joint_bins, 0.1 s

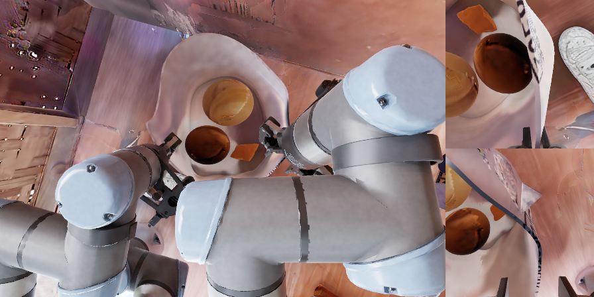R joints -69 -97 -74 -115 104 43, 458 -103 377, -32 13 -94, -39 -92 1, 48. L joints -85 -72 -107 -88 95 -239, 382 135 318, 5 9 -99, -90 44 0, 10. Camera 480 -43 899, -7 10 -99, 31 -94 -12

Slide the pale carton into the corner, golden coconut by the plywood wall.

128 128 128 128 128 128 141 128 128 128 128 128 127 1
